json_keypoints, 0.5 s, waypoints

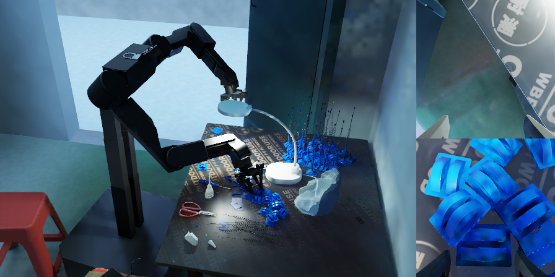R 588 -104 13, 56 -32 -76, -49 -87 0, 52. L 338 385 73, 25 -11 -96, -42 -91 0, 59. Camera 880 -1461 1204, -29 77 -56, 94 35 0
{"right": {"points": [520.3, -65.6, 104.9, 605.3, -72.8, 13.2, 570.1, -135.3, 13.5]}, "left": {"points": [308.2, 398.8, 188.1, 321.3, 349.4, 72.5, 354.8, 421.3, 72.8]}}

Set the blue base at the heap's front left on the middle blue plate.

{"right": {"points": [520.6, -67.0, 105.1, 602.4, -81.1, 14.0, 574.8, -129.8, 13.9]}, "left": {"points": [307.9, 398.5, 188.1, 320.8, 348.8, 72.5, 354.7, 421.4, 72.8]}}
